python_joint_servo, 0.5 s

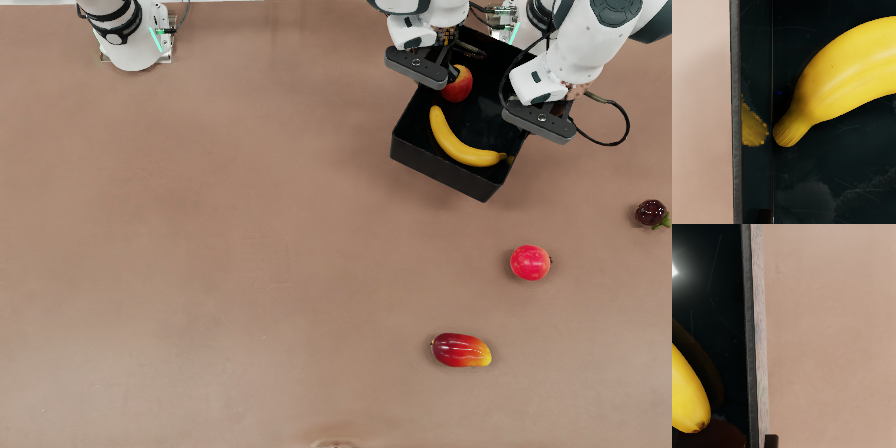R joints 56 48 24 -64 -19 108 109, 242 195 178, 0 0 -100, -49 -87 0, 5. L joints -13 -21 -9 -157 -4 135 11, 353 398 174, -1 0 -100, -48 -88 0, 6. Camera 859 30 1031, -34 -2 -94, 0 100 -2
right.servo_j([0.981, 0.834, 0.420, -1.112, -0.335, 1.893, 1.902])
right.gripper.move(0.005)
left.servo_j([-0.221, -0.371, -0.151, -2.733, -0.069, 2.361, 0.194])
left.gripper.move(0.006)

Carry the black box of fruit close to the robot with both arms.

right.servo_j([0.977, 0.827, 0.422, -1.120, -0.331, 1.894, 1.902])
right.gripper.move(0.000)
left.servo_j([-0.222, -0.380, -0.158, -2.729, -0.066, 2.356, 0.187])
left.gripper.move(0.000)
